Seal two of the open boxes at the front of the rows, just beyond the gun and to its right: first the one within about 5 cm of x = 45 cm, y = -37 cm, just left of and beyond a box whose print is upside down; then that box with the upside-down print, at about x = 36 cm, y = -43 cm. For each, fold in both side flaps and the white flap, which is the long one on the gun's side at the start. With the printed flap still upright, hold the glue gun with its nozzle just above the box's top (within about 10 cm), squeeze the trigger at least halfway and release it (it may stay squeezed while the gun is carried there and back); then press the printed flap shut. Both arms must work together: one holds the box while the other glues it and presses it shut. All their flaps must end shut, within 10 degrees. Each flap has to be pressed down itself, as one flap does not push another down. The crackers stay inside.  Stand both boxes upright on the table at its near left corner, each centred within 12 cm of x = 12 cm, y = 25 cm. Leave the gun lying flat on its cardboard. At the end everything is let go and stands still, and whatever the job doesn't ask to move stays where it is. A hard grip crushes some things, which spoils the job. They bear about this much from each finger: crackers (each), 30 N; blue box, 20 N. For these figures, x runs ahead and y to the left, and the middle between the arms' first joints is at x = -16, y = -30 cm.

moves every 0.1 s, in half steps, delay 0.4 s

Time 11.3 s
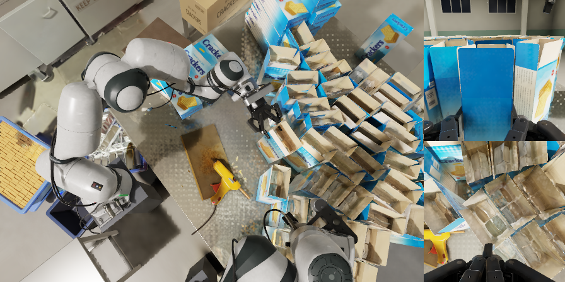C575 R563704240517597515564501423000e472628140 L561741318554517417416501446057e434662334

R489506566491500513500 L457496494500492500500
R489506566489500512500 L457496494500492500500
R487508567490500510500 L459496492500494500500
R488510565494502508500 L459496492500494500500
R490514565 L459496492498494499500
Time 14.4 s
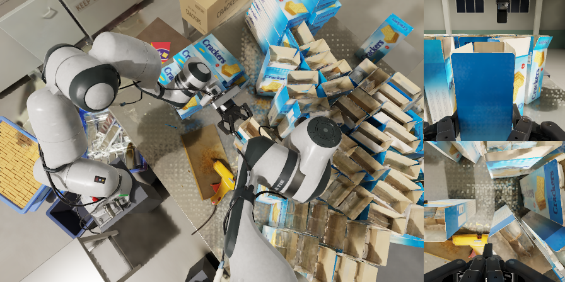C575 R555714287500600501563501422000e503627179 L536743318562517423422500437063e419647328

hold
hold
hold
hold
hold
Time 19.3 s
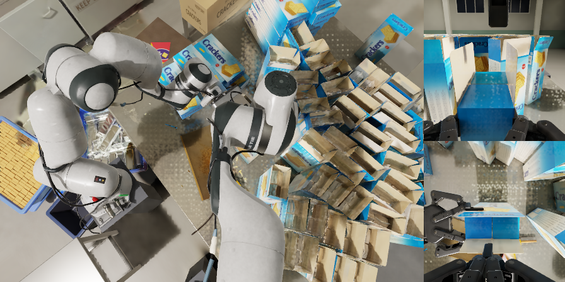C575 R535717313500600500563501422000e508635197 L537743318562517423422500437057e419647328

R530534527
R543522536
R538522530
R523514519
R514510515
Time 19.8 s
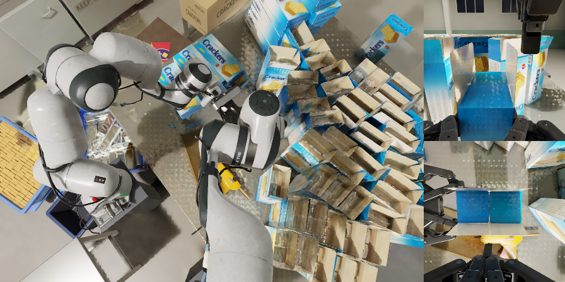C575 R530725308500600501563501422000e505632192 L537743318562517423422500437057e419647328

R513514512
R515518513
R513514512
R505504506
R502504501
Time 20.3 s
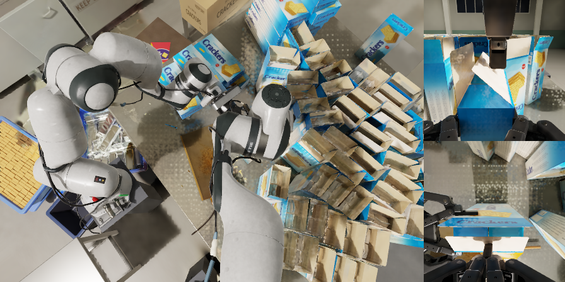C575 R537731314500600501563501422000e509636199 L537743318562517423422500437057e419647328

R502510501
R503514502
R503514502
R502508501
hold
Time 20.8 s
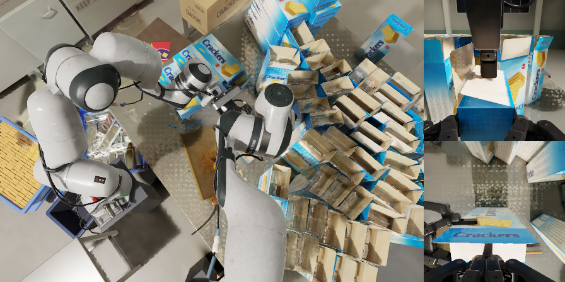C575 R539734316500600501563501422000e511638201 L537743318562517423422499437057e419647328

hold
hold
hold
R483472483
R467444464
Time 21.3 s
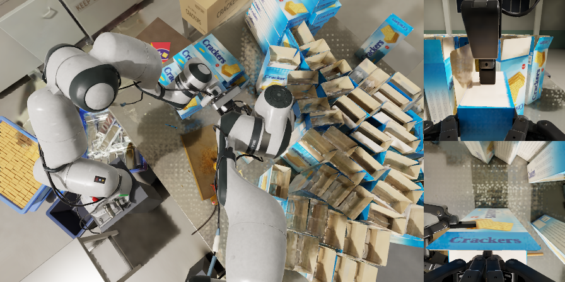C575 R539736316500600501563501422000e511638201 L537743318562517423422499437057e419647328

R454448445499500502540
R453480439499500502540
R458510445500500500540
R463512446500500500540
R462508440500500500540
R466514441502500501540
R466518441502498501540
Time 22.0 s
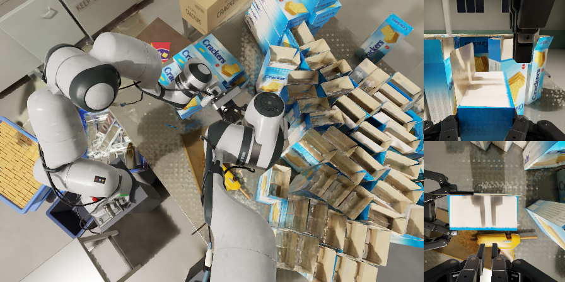C575 R530729304500600500564500423022e504631190 L537743318562517423422499437057e419647328

R464518440502498501540
R465516443502498501531
R467526447502498501522
R469532448500498500513
R475530460
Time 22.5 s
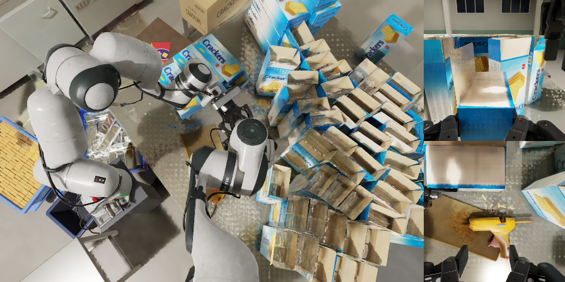C575 R521733289500600500565500424068e497626178 L537743318562517423422499437057e419647328

R477536466
R481546469
R483544476
R487546483
R488552489
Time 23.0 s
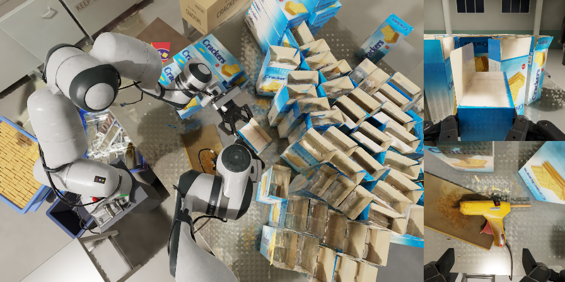C575 R514741277500600500566500425090e492624170 L537743318562517423422499437057e419647328

R490560490
R494562495
R498560499
R497564500
R499542502
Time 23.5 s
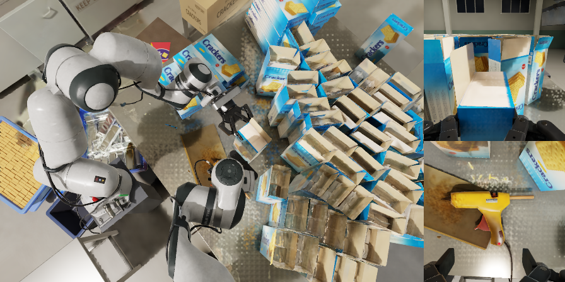C575 R511754271500600500566500425090e492624171 L537743318562517423422499437057e419647328

R500526503
R500524500
R500534500
R500528500
R502516501
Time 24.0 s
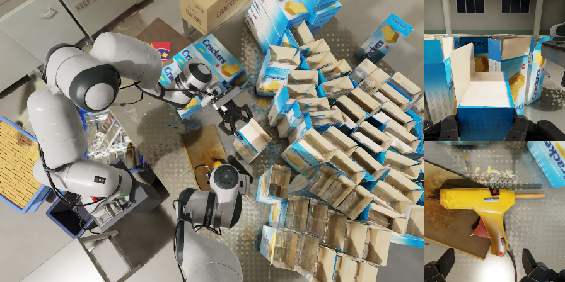C575 R510768271500600500566500425090e497627181 L537743318562517423422499437057e419647328

R502512501
R502516501
R502516501
R500514500
R500512500
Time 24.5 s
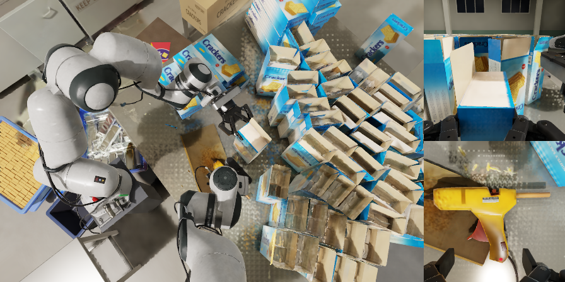C575 R509775271500600500566500425090e499628185 L537743318562517423422499437057e419647328

R502506501
hold
hold
hold
hold
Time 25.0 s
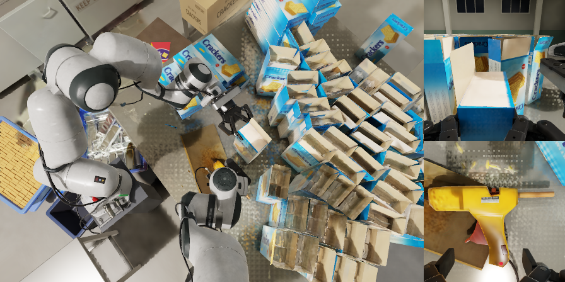C575 R509778270500600500566500425090e501630188 L537743318562517423422499437057e419647328

R501526506
R501550508500498500500
R502560511
R504530508
R502516504
R499518502
R500528500
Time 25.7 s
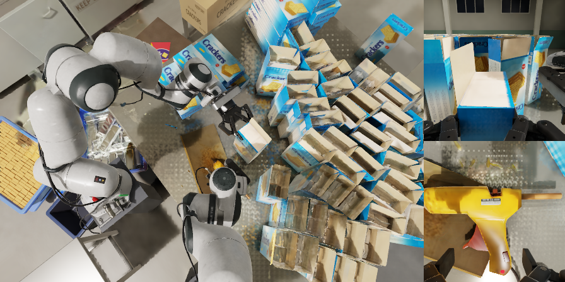C575 R509785271500600500566500425090e503632192 L537743318562517423422499437057e419647328

R502518504
R500512503
R499512502
R499516502
R500516503
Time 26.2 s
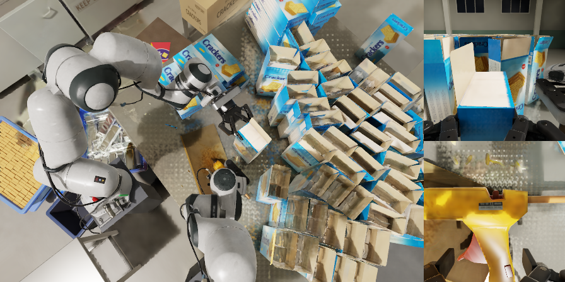C575 R510791272500600500566500425090e506635198 L537743318562517423422499437057e419647328

R500514503
R499512502
R500506503
hold
R502500501500500500460
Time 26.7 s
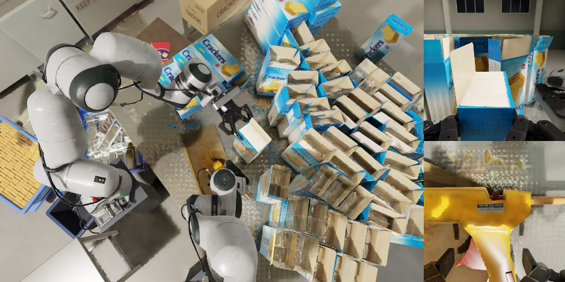C575 R510795272500600500566500425090e507637201 L537743318562517423422499437057e419647328

R500500500500500500460
R500500500500500500460
R500500500500500500464
R497502500502500501474
R497502500502500501480
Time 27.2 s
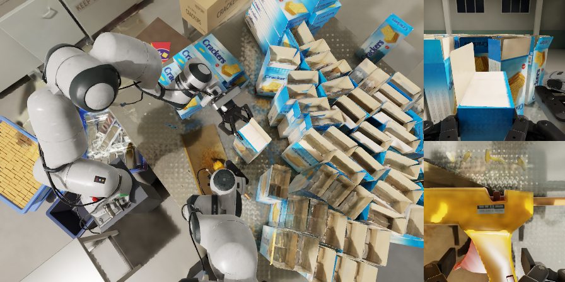C575 R510796272500600500566500425077e507638202 L537743318562517423422499437057e419647328

R497502500502500501481
R497502500500500500481
hold
hold
hold
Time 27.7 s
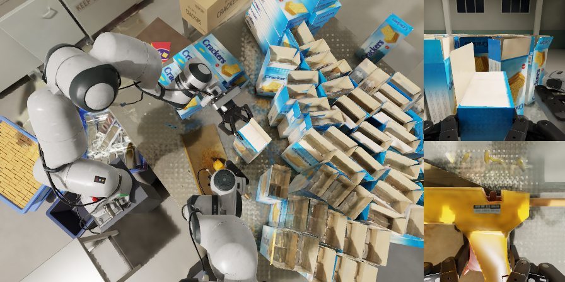C575 R510795272500600500566500425060e506637201 L537743318562517423422499437057e419647328

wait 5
R498454499498502499490
R500406500494504498490
R504368495487508493490
R505374494483512493490
R504390498483512493490
R504390498483512493490
R504382495483514490490
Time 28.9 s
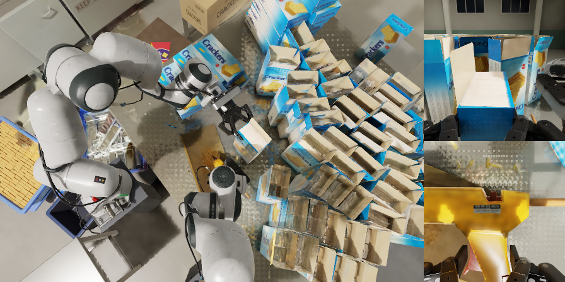C575 R510784272502600498565497424060e503633194 L537743318562517423422499437057e419647328

R502382494483514490490
R505384496481512492490
R508384496481512492490
R505382496483512490490
R502382497483512490490
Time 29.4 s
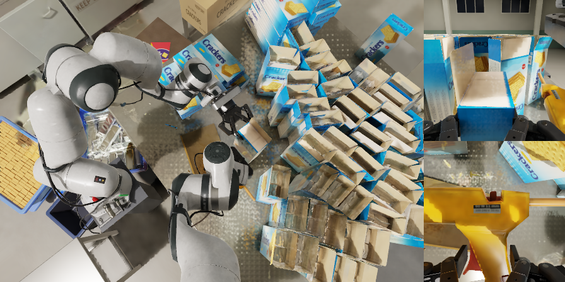C575 R511750271509598480553479418060e495626180 L537743318562517423422499437057e419647328

R506388499483512490490
R512394504481514492490
R526422519485510494490
R538440530489506495490
R548474539495504496490
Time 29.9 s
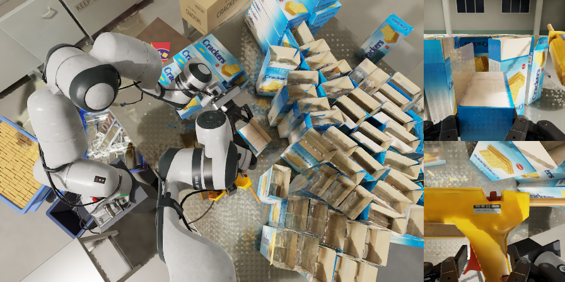C575 R512724270514593466542463417060e494626179 L537743318562517423422499437057e419647328

R551494542
R551504542
R553504533
R549500525
R531498512
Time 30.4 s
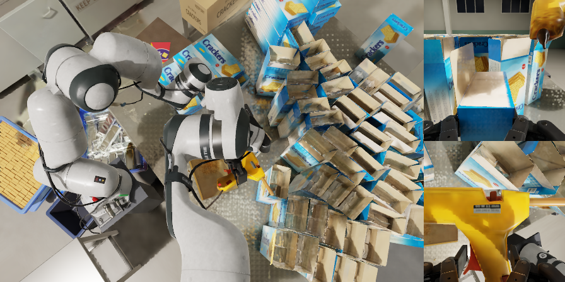C575 R521709277516589457533454418060e499630190 L537743318562517423422499437057e419647328

R520494492
R516492477
R523492472
R519496477
R513496482
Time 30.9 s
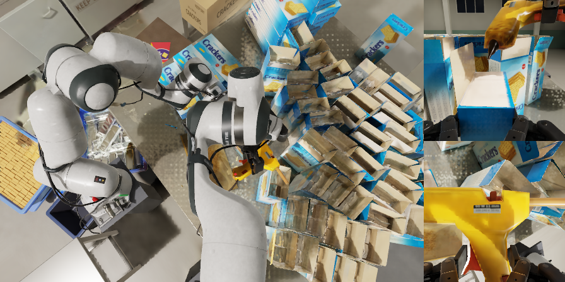C575 R532712284515589456533454418060e504635198 L537743318562517423422499437057e419647328

R505494489
R507492490
R508494489
R511494485
R511494485
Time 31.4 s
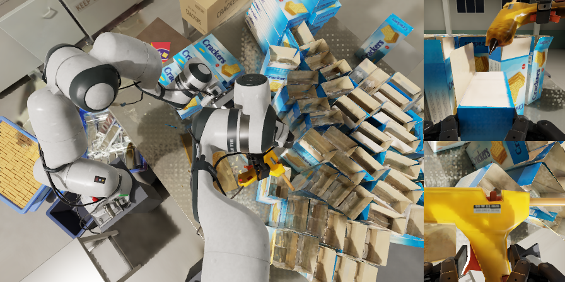C575 R536712279516589456533454418060e504633194 L537743318562517423422499437057e419647328

R507494487
R504496491
R501496496
R500494497
R500494497
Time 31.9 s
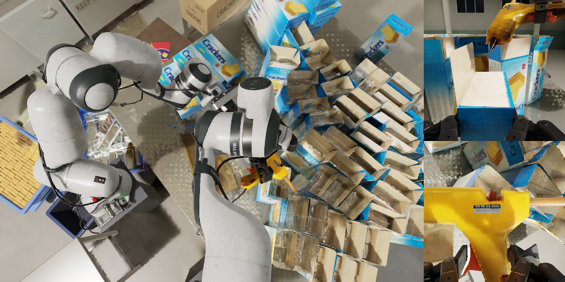C575 R538712277516589456533453418060e503632193 L537743318562517423422499437057e419647328

R500494497
R500494497
R500494497
hold
hold
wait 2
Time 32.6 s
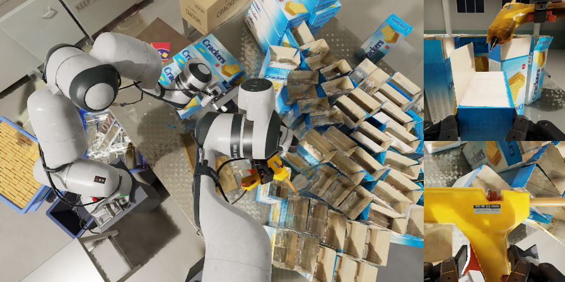C575 R539711276516589456534454418060e503631192 L537743318562517423422499437057e419647328

R474498484
R449496471
R434496462
R462500480
R467508481
R455512477
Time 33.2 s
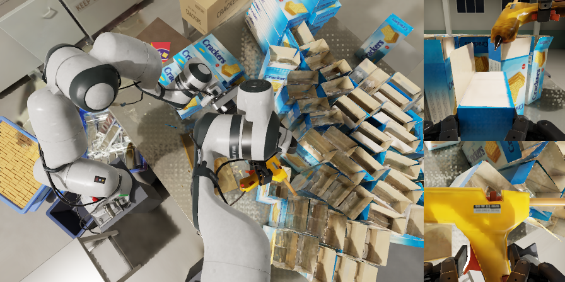C575 R535711274515589456534454418060e502631190 L537743318562517423422499437057e419647328

R442508471
R449524478504496501490
R460548484508494506490
R478542489506496505490
R490544497508496503490
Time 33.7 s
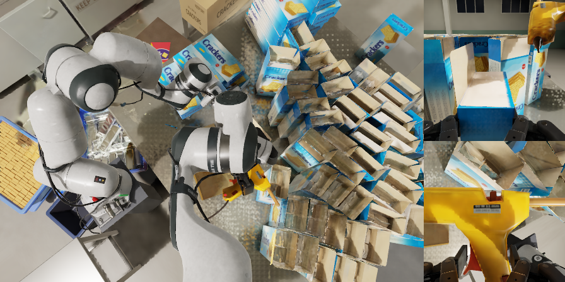C575 R520711266516588456534453418060e497627182 L537743318562517423422499437057e419647328

R494552508511494505490
R493574507511492505490
R495572504511492505490
R496564509513492507490
R497570508513492507490
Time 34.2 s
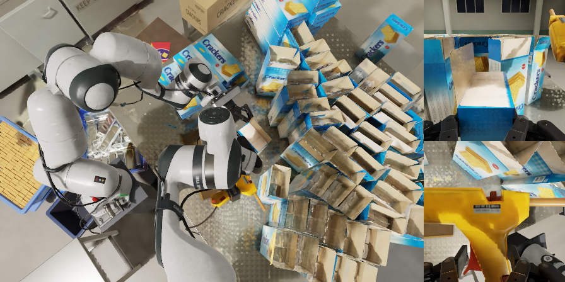C575 R515720265514591462539460417060e493625176 L537743318562517423422499437057e419647328

R500544503508494503490
R496542505508494503490
R497552510509494504490
R494578508511492505490
R499550504506496505490
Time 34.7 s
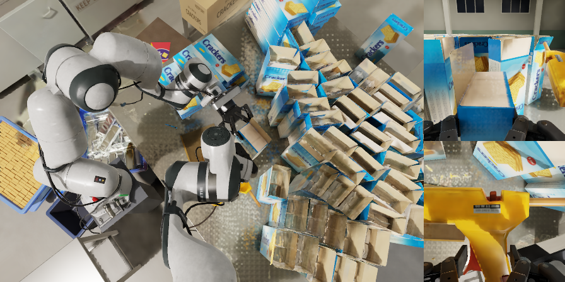C575 R513739266512595472548470417060e494625176 L537743318562517423422499437057e419647328

R500538507508496503490
R499548509509492504490
R494578508513492507490
R496552505506496505490
R500540507506496505490
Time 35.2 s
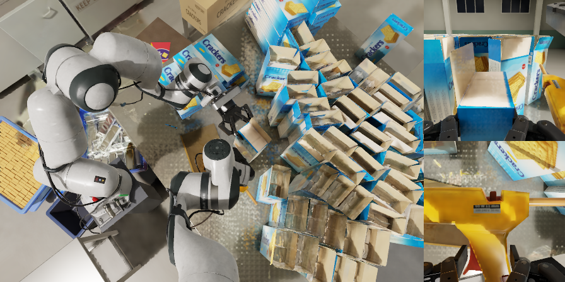C575 R513752268509598480553478418060e495626179 L537743318562517423422499437057e419647328

R497548510509492504490
R494578508513492507490
R499552504508496503490
R501540508508494503490
R497546510509492504490
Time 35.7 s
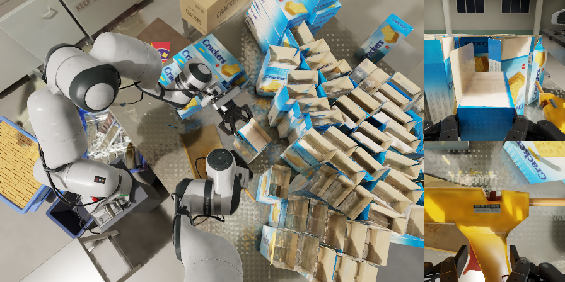C575 R511764270506599487559486420060e497627183 L537743318562517423422499437057e419647328

R495572506511492505490
R499552504506496505490
R501532506504498501490
R499526504504496501490
R498538503
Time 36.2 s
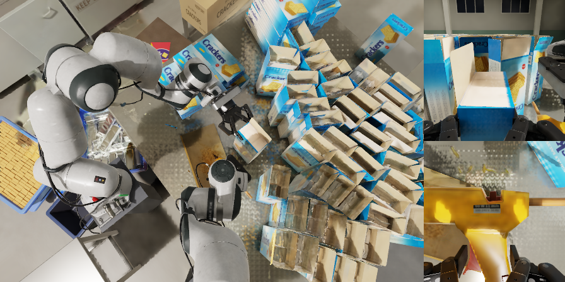C575 R510780272502600496564496423060e501630190 L537743318562517423422499437057e419647328

R500534503503498502490
R499516504
R498512503
R500514500
R500518500
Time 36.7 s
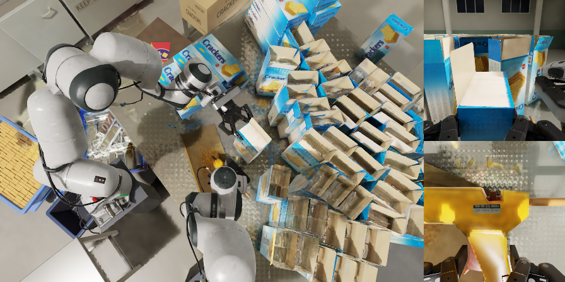C575 R510790272500600500566500425060e505635197 L537743318562517423422499437057e419647328

R499518502
R499516502
R499516502
R502510501
R499506502
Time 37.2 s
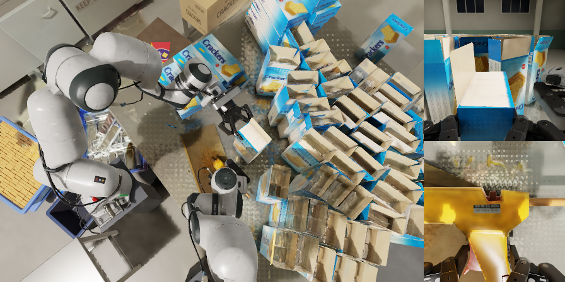C575 R510794273499600500567501426060e507637200 L537743318562517423422499437057e419647328

hold
R500502500501500498530
R500502500501500498530
R500502500500500500529
R500502497500500500520
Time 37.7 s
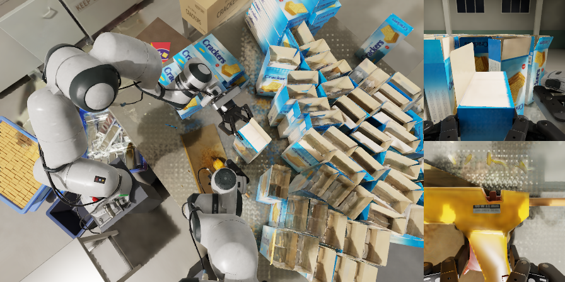C575 R510795273499600500567501426060e507638202 L537743318562517423422499437057e419647328

R498502499500500500511
hold
hold
hold
hold
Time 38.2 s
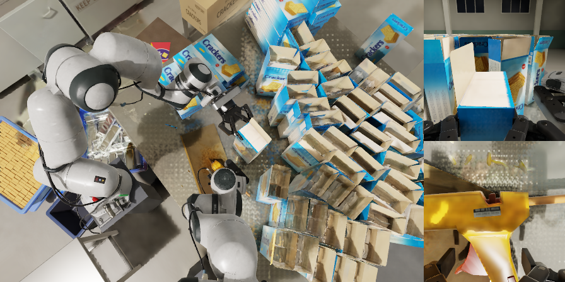C575 R510795273500600501567501426089e507637202 L537743318562517423422499437057e419647328

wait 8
R500452500
R500404500
R502372501497500500460
R502382504497500500460
R506400522499502502460
R512398531499502502460
R512394535498502503460
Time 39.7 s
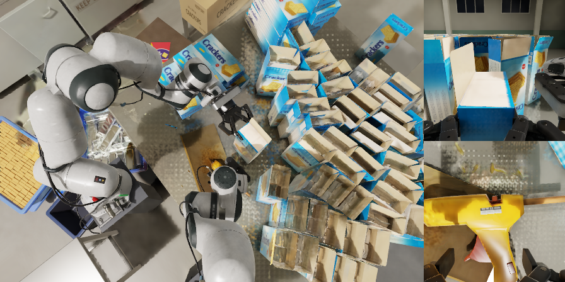C575 R510783274500600501567501425088e504633194 L537743318562517423422499437057e419647328

R512394535498502503460
R512398535499502502460
R512396535499502502463
R512396535499502502473
R513396537499502502483
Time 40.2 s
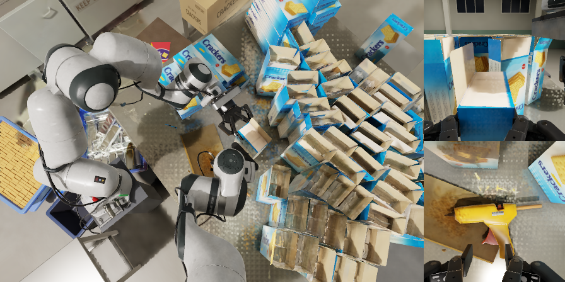C575 R513754281500600501565501424043e497626180 L537743318562517423422499437057e419647328

R522412541499500502492
R531426547
R543456550
R545474550
R538484542
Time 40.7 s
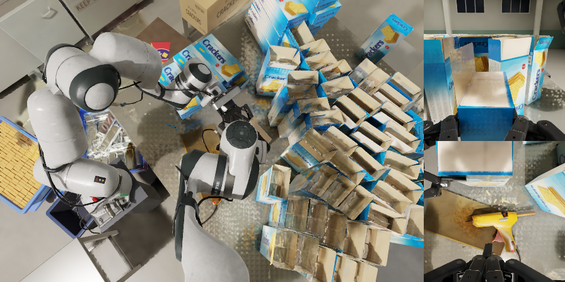C575 R517727292500600502563501423000e496626178 L537743318562517423422499437057e419647328

R541488542
R546492543
R552498547
R534498532
R531494529
